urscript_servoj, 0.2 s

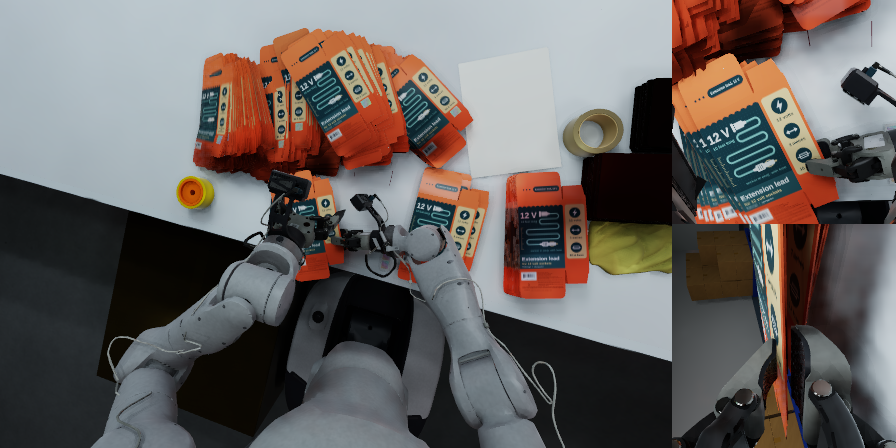R joints -57 -95 46 -35 -6 -28 60, 281 173 40, -24 93 -29, 16 -26 -95, 8. L joints 87 -55 -66 -135 74 39 -76, 367 205 224, 62 -1 -79, -2 -100 0, 120. Camera 378 41 859, -7 17 -98, 24 -96 -18
servoj([-0.9874, -1.6584, 0.7971, -0.6162, -0.0988, -0.4907, 1.0541]) # right
rq_move(238) # right
servoj([1.5142, -0.9543, -1.1572, -2.3565, 1.2840, 0.6725, -1.3299]) # left
rq_move(1) # left

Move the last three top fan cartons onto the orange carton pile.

servoj([-0.9843, -1.6657, 0.8225, -0.5961, -0.0554, -0.5231, 1.0943]) # right
rq_move(255) # right
